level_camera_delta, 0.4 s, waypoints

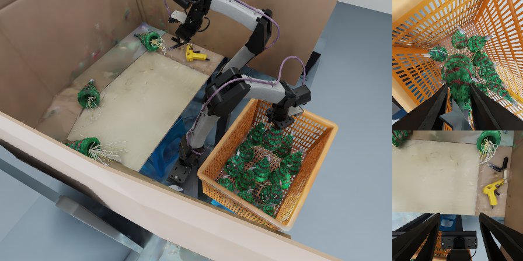R -53 697 919, -36 91 19, 45 0 89, 62. L 354 878 582, 21 97 11, 46 0 -89, 34. Camera 968, 0 85 53, 100 0 0

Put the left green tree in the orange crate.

R500500500500500500501 L526621517502518497466
